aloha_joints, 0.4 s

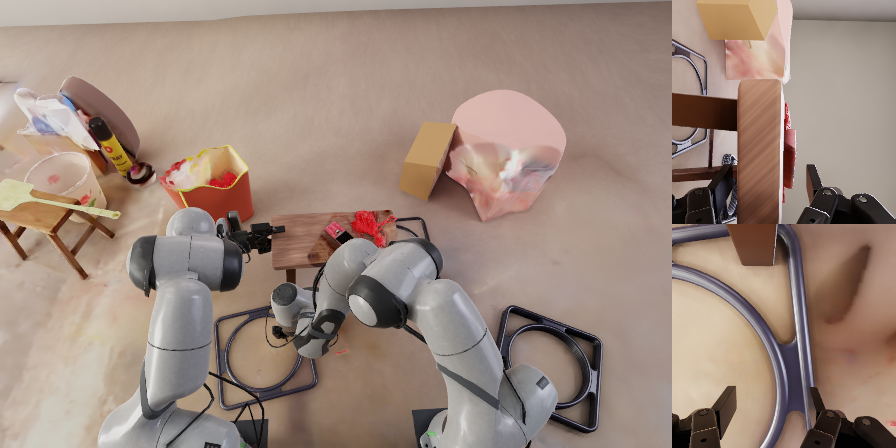R joints 34 52 13 -115 -36 162 73, 345 117 49, 0 -1 -100, 5 -100 1, 63. L joints -12 53 25 -106 -103 74 61, 603 138 293, 15 -99 1, 2 1 100, 65. Camera -93 6 1365, 56 -3 -83, -6 -100 0
[-0.207, 0.927, 0.437, -1.847, -1.799, 1.291, 1.071, 0.73, 0.587, 0.906, 0.229, -2.001, -0.633, 2.824, 1.275, 0.71]

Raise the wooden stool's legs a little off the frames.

[-0.207, 0.926, 0.435, -1.850, -1.798, 1.294, 1.075, 0.04, 0.570, 0.930, 0.212, -2.035, -0.692, 2.868, 1.182, 0.72]
